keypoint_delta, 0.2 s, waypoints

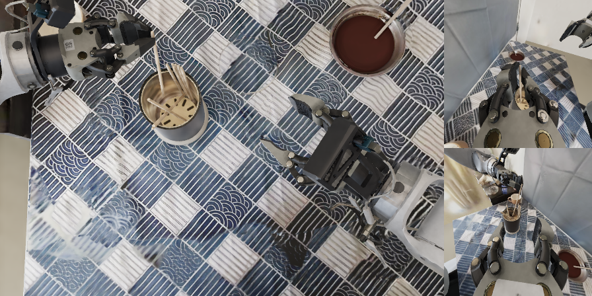R 62 537 94, -80 22 56, 56 -7 83, 60. L -120 567 218, 96 13 24, 27 -19 -94, 3. Camera 866, -2 99 11, 100 2 0

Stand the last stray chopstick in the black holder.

R500500500500500500500500500 L498531493498501504500499496
